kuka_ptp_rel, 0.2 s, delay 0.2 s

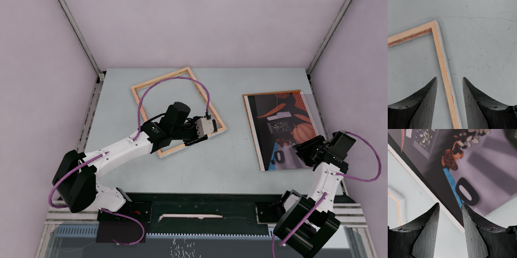R joints -39 53 30 -30 -25 30, 227 -377 109, 69 -3 -72, -63 -51 -59, 29. L joints -45 81 57 -14 17 34, 262 8 174, 33 -73 -59, -94 -19 -28, 32. Camera -167 14 959, 50 3 -87, 1 -100 -2

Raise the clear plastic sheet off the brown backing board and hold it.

R: PTP_REL {A1 -5.07, A2 2.93, A3 -1.63, A4 2.57, A5 -3.99, A6 -0.22}
R: GRIP(18.5)
L: PTP_REL {A1 -2.77, A2 4.15, A3 0.14, A4 4.23, A5 0.48, A6 5.79}
L: GRIP(21.9)
